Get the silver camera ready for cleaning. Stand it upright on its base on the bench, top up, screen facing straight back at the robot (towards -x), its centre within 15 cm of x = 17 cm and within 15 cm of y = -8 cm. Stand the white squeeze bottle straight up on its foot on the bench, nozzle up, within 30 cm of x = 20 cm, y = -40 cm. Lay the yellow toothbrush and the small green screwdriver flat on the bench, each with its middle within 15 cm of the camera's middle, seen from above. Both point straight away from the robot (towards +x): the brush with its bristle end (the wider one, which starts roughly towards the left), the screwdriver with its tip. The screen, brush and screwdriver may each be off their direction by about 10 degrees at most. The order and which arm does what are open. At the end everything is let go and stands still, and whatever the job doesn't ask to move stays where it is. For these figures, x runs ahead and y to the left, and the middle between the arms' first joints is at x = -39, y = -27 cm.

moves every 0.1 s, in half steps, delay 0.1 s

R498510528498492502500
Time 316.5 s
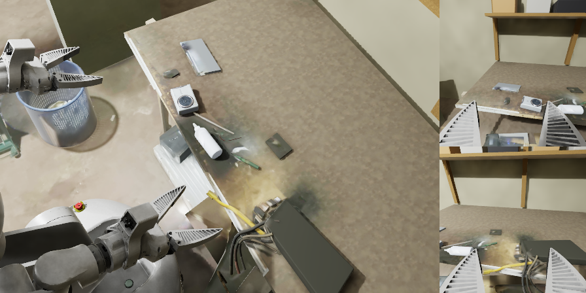C558 R497731353573539556562499421119e361675267 L421726455576536555559499419119e290672359

R496522558496484504500
R498516554496484502500
R500514556496482502500
R498520564494476504500
R500520572492474504500
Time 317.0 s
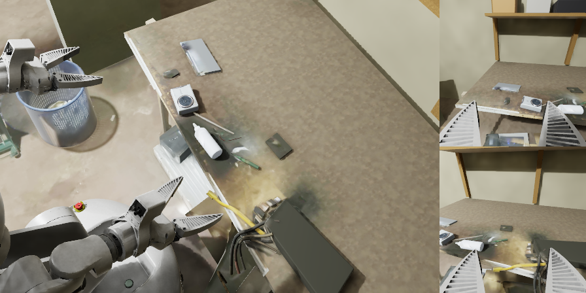C558 R496736364564544563571499430119e369686266 L421726455576536555559499419119e290672359

R500520574494474504494
R500520576494474506494
R502522572494474506500
R502518572494474504495
R502520572492474504495
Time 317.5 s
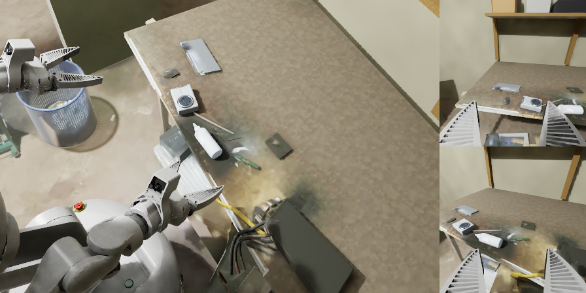C558 R495742381546551573585499447111e391706267 L421726455576536555559499419119e290672359

R498520572492474504500
R502520572492472504500
R502522572492470506500
R506518562494476504500
R508518562492472504494
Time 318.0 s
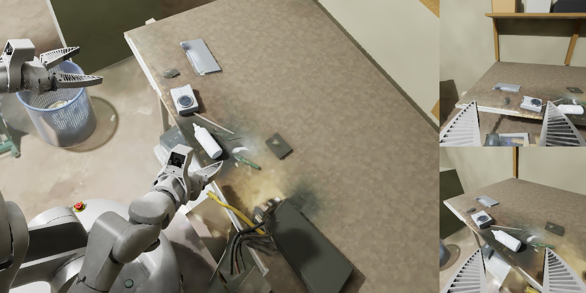C558 R493749398525558577595501469107e419717274 L421726455576536555559499419119e290672359

R502522566490466506494
R512510542494478502500
R514508540492478502500
R500518552490470506500e620476538
R516514552486468502494e634464548
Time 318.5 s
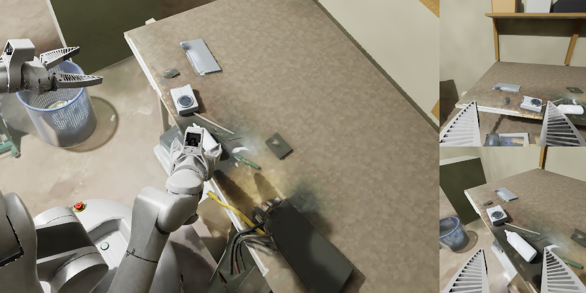C558 R491754410505564577599505489101e441718282 L421726455576536555559499419119e290672359

R524508548484470496494
R524502546482472494492
R528500542480474492495
R530496536478478488494
R530494534476480486500
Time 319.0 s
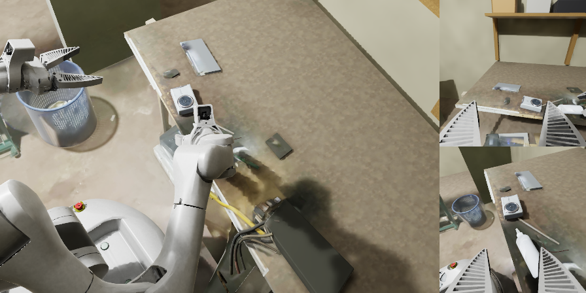C558 R490761421483577562598507519088e471707298 L421726455576536555559499419119e290672359

R524492534474482484495
R524488536474484482500
R522486534474486480494
R520486532472486478500
R516486528472484478494
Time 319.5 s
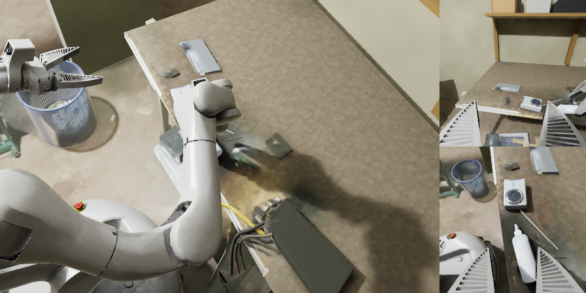C558 R491765426485592537594502533079e484695320 L421726455576536555559499419119e290672359

R516484530472484478500
R516482524486492484500
R512480524486492484500
R508498510476488484500e498434578
R506490516484490488500e498438566
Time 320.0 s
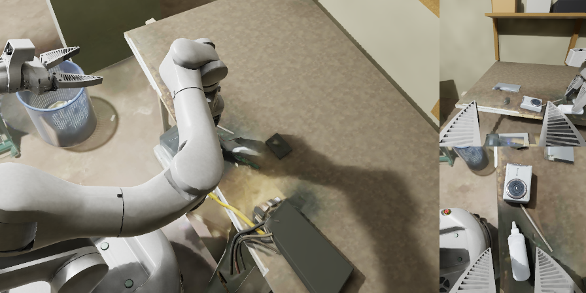C558 R492766428496599514590497544074e487681340 L421726455576536555559499419119e290672359

R514478526484490484494
R508494514474486480494
R500488524472482480492
R502486526472482480500
R502488522484490486500e446466562
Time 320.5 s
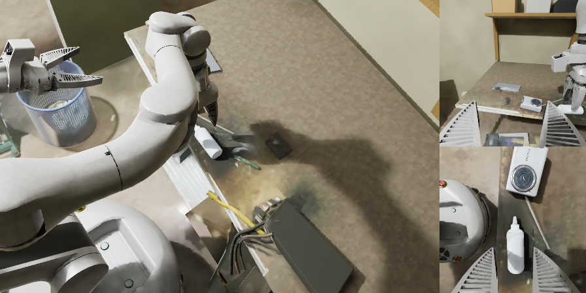C558 R494766430509599492584497555064e480669359 L421726455576536555559499419119e290672359

R498488518498496494500e480478524
R504490510
R502496502
R504498502
R504498502
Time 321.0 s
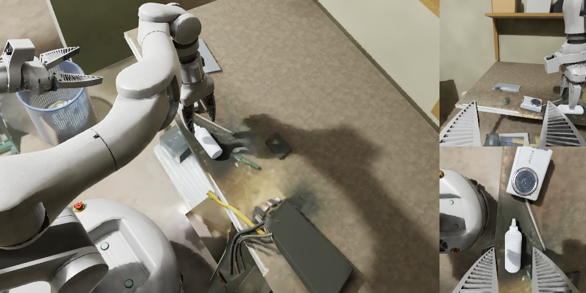C558 R493765432514598488582495558062e473666366 L421726455576536555559499419119e290672359

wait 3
R504514496498500500500
R506528492494502502500
R504550486492504504500
R502564486492504504500
R498560486494502502500
R492550488
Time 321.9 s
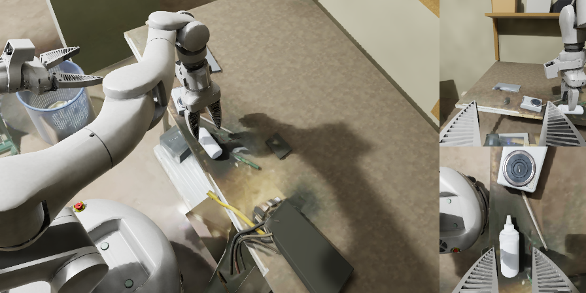C558 R497773430513598484584498554062e466671369 L421726455576536555559499419119e290672359

R494532492
R498520494
R498512496498498502494
R498508496498498500494
R494506496498498500488e502494502
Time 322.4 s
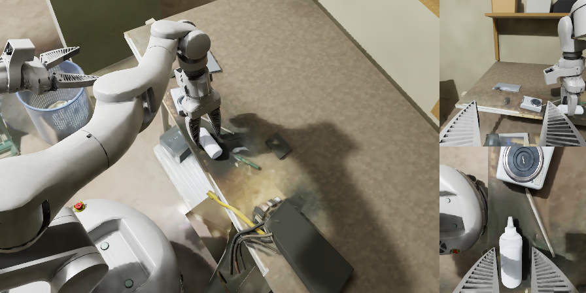C558 R497778429512598483584499554059e461675370 L421726455576536555559499419119e290672359

R494504496500500500488e506494500
R500494508502500500488
R500502496498500502488e498500502
R496506496498498502488
R494496508502500500488e506496500
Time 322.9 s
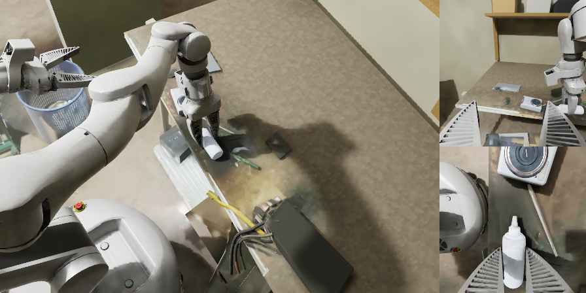C558 R497779428512598482584500555038e460675370 L421726455576536555559499419119e290672359

R492500506502500500488
R498500500500500500494
R502500498500500500494
R496490500500500502494
R498480502500500500504
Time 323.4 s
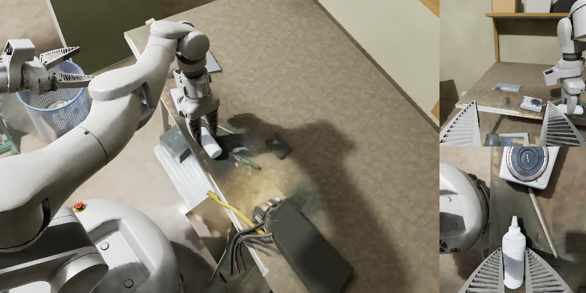C558 R496779429512598483583500555037e461674370 L421726455576536555559499419119e290672359

R500458502
R500440502
R508456502
R508480504
R500494502
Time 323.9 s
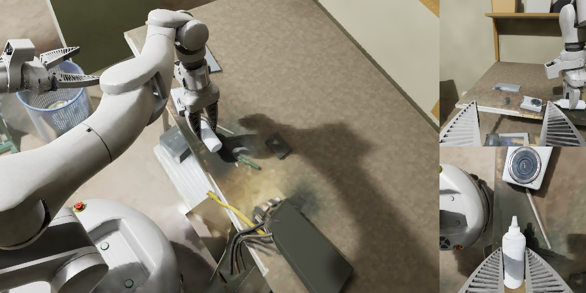C558 R496771429512598482583499555037e468668369 L421726455576536555559499419119e290672359

R498496502
R498496502
R498496502
R496498502
hold
hold
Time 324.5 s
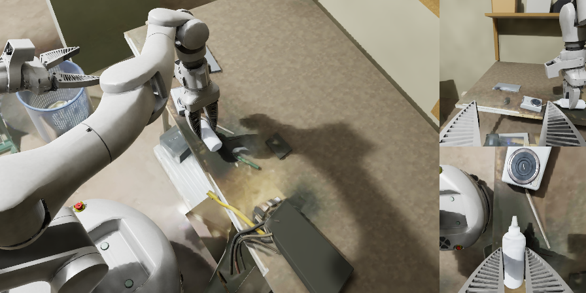C558 R496770429512598483583499555037e469667368 L421726455576536555559499419119e290673359

hold
R510494504508504502500 L518510506494504500500
R518488508516508502500 L536520512488508500500
R540482506526514500500 L556522520482512496500
R544480506532516502500 L566522524478516494500
R536490494518510502500 L546510516486510496500
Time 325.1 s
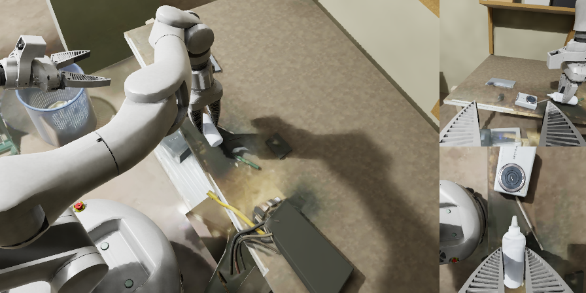C558 R499767433510599497587493550037e479665361 L428732457579542546554490416119e294685366

R530498490518512502500 L548510516486510496500
R530490506528514504500 L558524518476516498500
R528500492518510502500e536506444 L544514518484512498500
R528506490518512502500e530508444 L550508518486510496500e542552576
R536486514528514502500 L558526514478514496500
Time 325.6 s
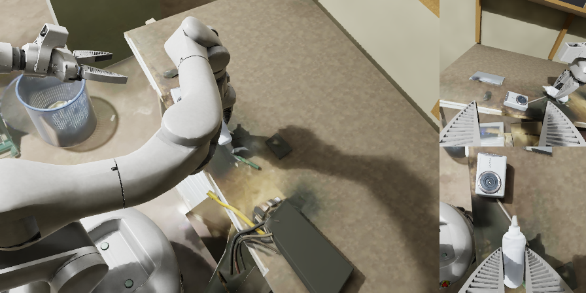C558 R505764434508599515591487539037e491668346 L439737460583546530545476414119e306705382

R532494504520510502500 L540518520486510498500
R526510498518510504500 L544514516486512498500
R534504512528512504500 L554526512478516498500
R528510502520510502500 L540518516484510498500
R528518498518510504500 L542516516486510498500
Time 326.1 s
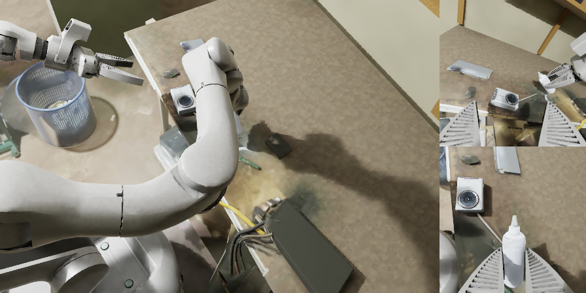C558 R514760438509593535595481526037e495673332 L450744463586549513536461415119e316713401

R536512514528512504500e502530438 L554530508482514498500e532500588
R532514506520510502500e502520450 L544520508486510500500e518494574
R534512506522510502500 L536522516490508504500
R546508518530514504500 L544530508486512504500
R552518512534518506500 L548530508486516506500
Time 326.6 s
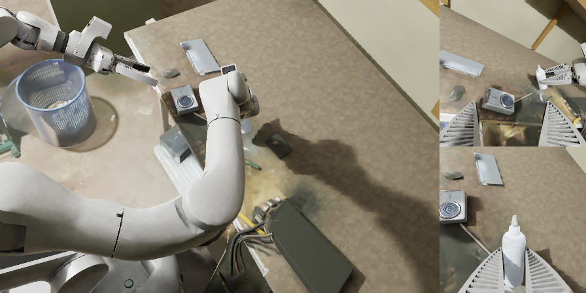C558 R522761442511584553597479513037e494680319 L460751464586550499528450418119e324713418

R546522508534518506500 L546524510488514508500e542474592
R542522506534516504500 L540520510492514512500e542468590
R538520504532516504500 L532522518498512516500
R534518504532518506500 L530516514500510518500
R530516504534518506500 L528512512502510518500
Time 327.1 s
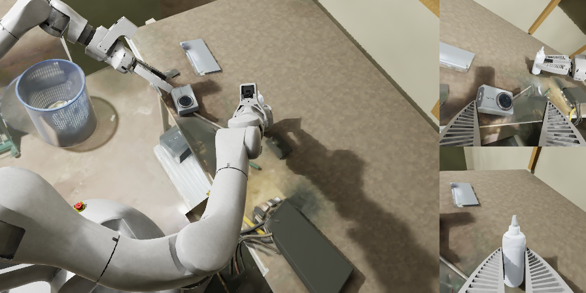C558 R534762446517565574598481493037e488690306 L470758464579558483523445420119e336708438

R526518504534518504500e452556472 L526510512506510520500e546450576
R522518502534516504500e448556482 L524510516510510522500e542430586
R512522502534516506500 L516510528516508526500
R512518502534516506500 L516504528518508526500
R512514502534516504500 L516500524518510526500
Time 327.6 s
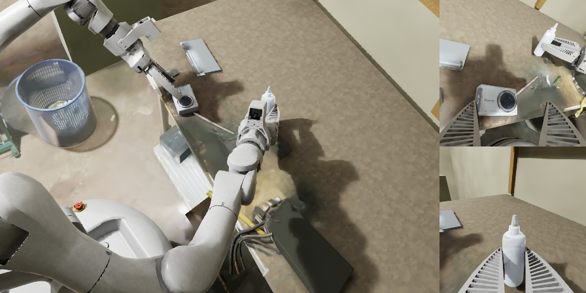C558 R541762448527540587596490474037e478702302 L476763463564574480525455414119e348696455

R510514502534516504500 L516496528518510526500e568410564
R502512502520510502500 L512488530512504514500
R496512502512504502500 L516480536514502512500
R504506504510504502500 L510498512512506518500
R504508502506504500500 L514490512510506514500
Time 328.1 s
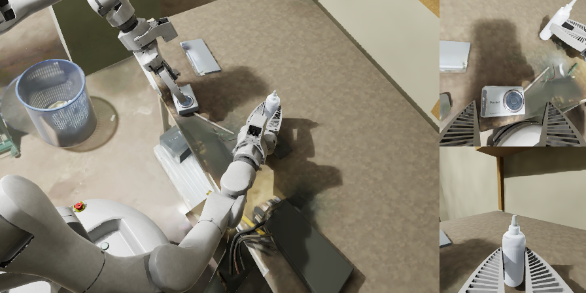C558 R544764449535523591593499464037e469710307 L477766465546587484526470408119e363680466

R498508502 L516486516512506514500
R498510500 L512494512514508520500
R498510498 L514486516510504512500
R496510498 L520480518512506512500
R494510500 L510498506514510522500e590422498
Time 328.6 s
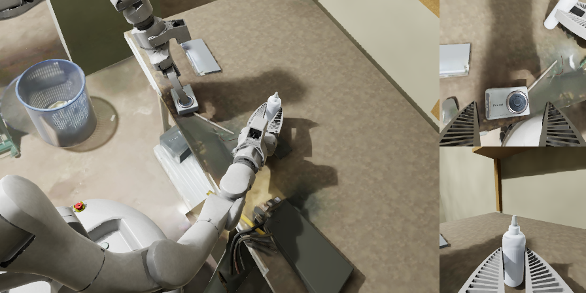C558 R545765449537521591593500463037e467711310 L478767466532594490524482405119e377668469

R494508500 L518484510510506512500
R494506500 L526468520
R494504500 L510488508
R494504500
R494504500
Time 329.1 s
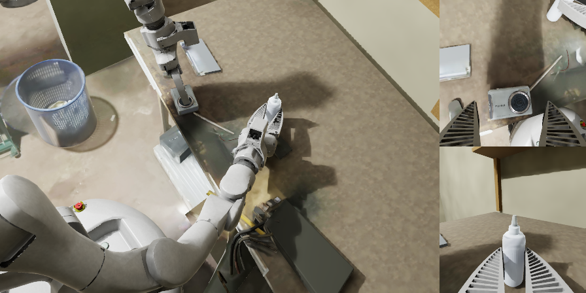C558 R545766449537521591593500462037e467711310 L479766467524597494521489403119e387660469

R494504500
R496504498
R496502500
R498502500
hold
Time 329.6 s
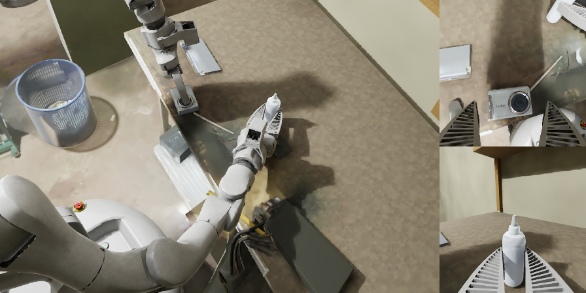C558 R545766449536521591593499463037e467712310 L480766467524597494522489403119e387659469

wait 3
R500500500500500500528
R500500500500500500528
R490494474500500500519 L500508500502496508500
R480488448 L500518500502494514500e552468486
R480494426494496500500 L504524496504494520500e580460470
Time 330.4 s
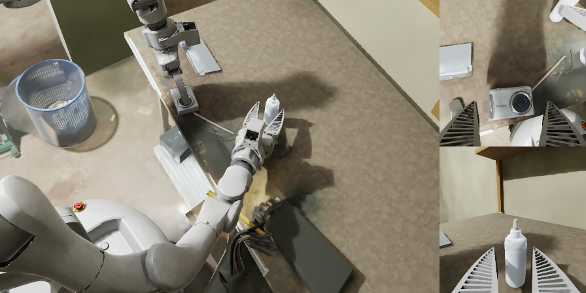C558 R542765447536520591593499464063e467711306 L479768467520598495524490403119e391659467

R484498420490490500500 L520514506506490520500
R494500436490492500500 L518512500504492516500
R498502440484484496496 L510522494504494516500
R494504436478474494500 L504534496504494518500e604470408
R502500428474472492495 L506534490502496510500e582478420
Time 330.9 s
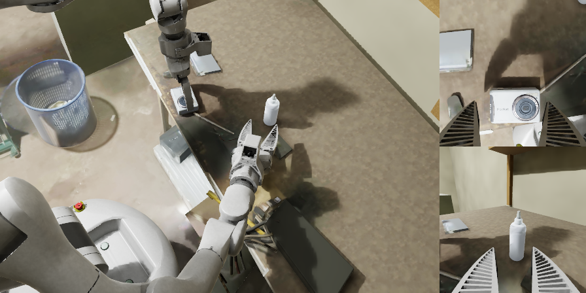C558 R537764434527527592596496473063e470706290 L480774468506600500531498405119e409653458

R502498430474472492500 L522518496
R500498430474470492500e528456470 L516512500
R500498430474470492500e524460478 L504510498
R500498430474472492495 L500506498500500502494
R500496432474472492495 L498504498500500502494e510500486
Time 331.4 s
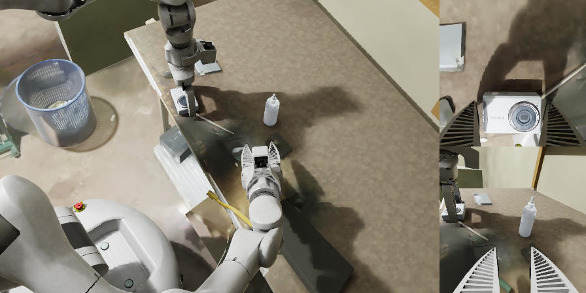C558 R533766415502548587599487505056e478694281 L481780467501600501533500406117e420650447

R502496434474472492495 L500500496498500500488
R502494434476472490500 L498500498500500500488
R504494434476472490500 L496500498500500500488
R502496434476470492500 L498502496498500500488e508496492
R504494436476472492495 L498500498498500500494e510492488
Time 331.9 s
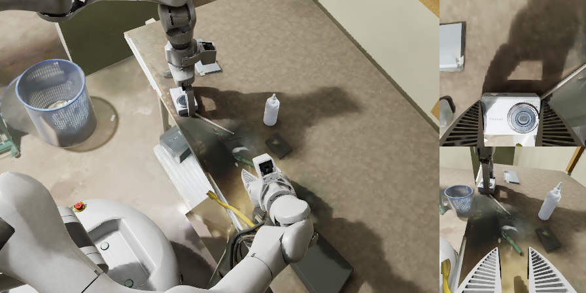C558 R529768397483567572592485535050e484686280 L480780467501600501533500406103e421650446

R504490438476472492495 L502494500500500500494
R500490440476470492495 L502488500500500500494
R500490440478470492500 L502482498500500500504
R498490448480472492500 L500476500
R500492458482478492500 L500476500
